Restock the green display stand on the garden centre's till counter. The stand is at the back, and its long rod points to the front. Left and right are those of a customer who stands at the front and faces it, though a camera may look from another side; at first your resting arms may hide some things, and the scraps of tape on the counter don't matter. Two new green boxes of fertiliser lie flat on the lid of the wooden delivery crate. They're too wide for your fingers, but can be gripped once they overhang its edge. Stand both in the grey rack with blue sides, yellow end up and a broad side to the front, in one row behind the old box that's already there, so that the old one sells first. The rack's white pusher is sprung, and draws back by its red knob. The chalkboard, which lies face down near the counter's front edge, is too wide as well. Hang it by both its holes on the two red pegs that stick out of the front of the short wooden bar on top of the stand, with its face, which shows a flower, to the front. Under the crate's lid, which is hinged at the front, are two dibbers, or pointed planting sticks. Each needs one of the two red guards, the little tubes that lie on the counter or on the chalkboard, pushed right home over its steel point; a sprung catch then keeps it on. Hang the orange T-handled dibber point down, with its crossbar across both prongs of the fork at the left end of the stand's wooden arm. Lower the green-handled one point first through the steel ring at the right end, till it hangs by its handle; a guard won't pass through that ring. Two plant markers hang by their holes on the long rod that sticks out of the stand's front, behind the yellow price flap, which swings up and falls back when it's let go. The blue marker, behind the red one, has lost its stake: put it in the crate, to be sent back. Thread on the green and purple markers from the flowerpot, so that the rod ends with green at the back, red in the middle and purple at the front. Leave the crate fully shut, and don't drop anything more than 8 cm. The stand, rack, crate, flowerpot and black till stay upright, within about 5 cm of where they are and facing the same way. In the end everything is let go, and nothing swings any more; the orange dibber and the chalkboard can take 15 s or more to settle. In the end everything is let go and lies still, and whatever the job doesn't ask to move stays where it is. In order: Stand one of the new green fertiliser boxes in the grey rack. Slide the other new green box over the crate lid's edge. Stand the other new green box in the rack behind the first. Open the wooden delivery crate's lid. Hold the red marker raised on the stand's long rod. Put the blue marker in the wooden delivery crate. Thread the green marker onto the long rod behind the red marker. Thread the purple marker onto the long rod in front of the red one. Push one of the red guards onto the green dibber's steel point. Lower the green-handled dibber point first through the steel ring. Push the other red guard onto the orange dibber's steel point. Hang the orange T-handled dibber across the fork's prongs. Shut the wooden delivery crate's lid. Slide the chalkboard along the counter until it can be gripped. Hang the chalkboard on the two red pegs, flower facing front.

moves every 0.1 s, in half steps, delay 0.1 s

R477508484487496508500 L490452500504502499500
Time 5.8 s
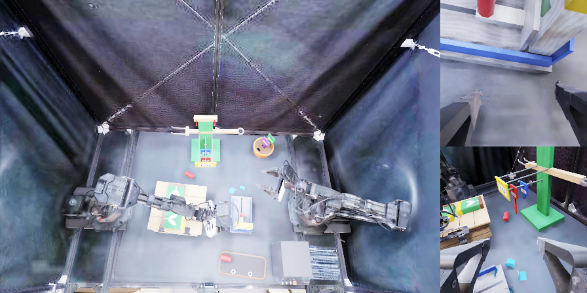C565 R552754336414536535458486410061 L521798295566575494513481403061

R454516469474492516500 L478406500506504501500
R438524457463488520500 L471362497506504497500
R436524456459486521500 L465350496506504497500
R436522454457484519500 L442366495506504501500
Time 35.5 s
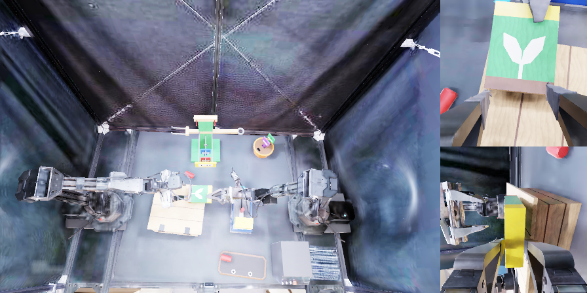C565 R499775320402520502480402499022 L477768323571570512516501401045

R542422499551496475490
R548428496562490468490
R553434489561486462490
R556440485558482460490
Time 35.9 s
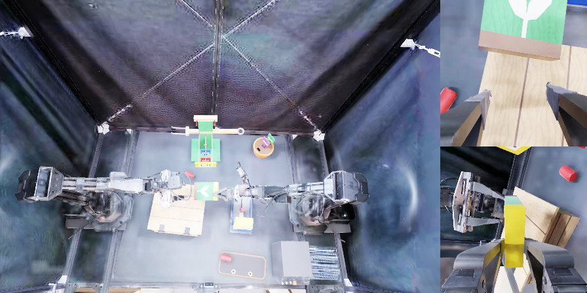C565 R506765320406535506465411471022 L477768323571570512516501401045

R558442480554478459490
R561448474549470455490
R562454472549464453490
R565462465542458448490 L549504492507506493500
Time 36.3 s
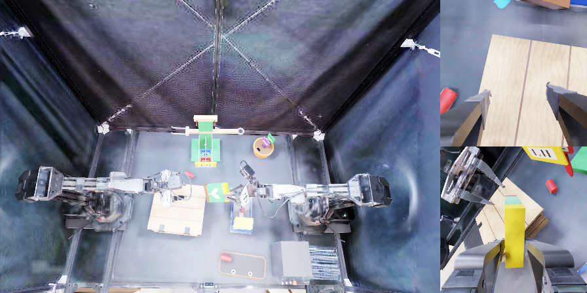C565 R519757317421561508451445433022 L477768323571570512516501401045

R567468465538454445490 L597508486514514486500
R569478464533450440490 L630506477515524477500
R569484466528446437490 L638506477514528473500
R568496469521446432490 L638508479508528472500
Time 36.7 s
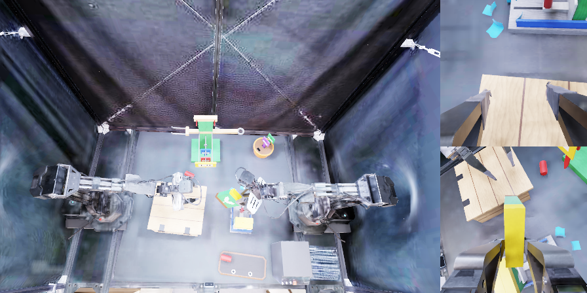C565 R532754311447585504462480410022 L496770321579561509506507400045

R565508473516446426490 L638512477504530473500
R559514476510446423490 L630528475498534478500
R557516476505448422490 L622546478497538482500
R536508486502468449490 L608566478490538487500
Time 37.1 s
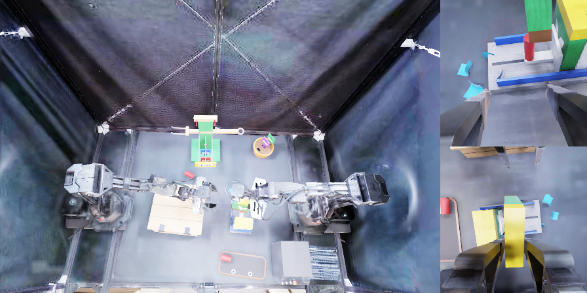C565 R544758307492600501490500400022 L519776315586550491487506401045

R515498491500486478490 L595580476486540490500
R497492496 L557550489491526493500
R495492497 L524514500495510495500
R495492497 L509488505
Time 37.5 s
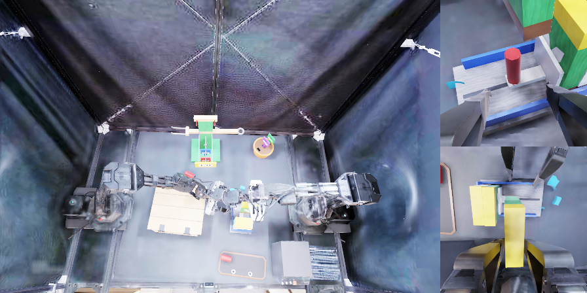C565 R546759306502600501496501400022 L530788312585546474470500405045

R495492497 L507484505
R495494497 L505484507
L505484507
L503488506
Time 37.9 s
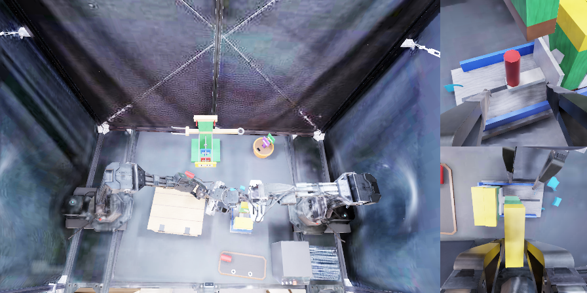C565 R546758306501600501497501400022 L531788312585545473470500405045

L503488508
L501490504
L502490502
L502490500
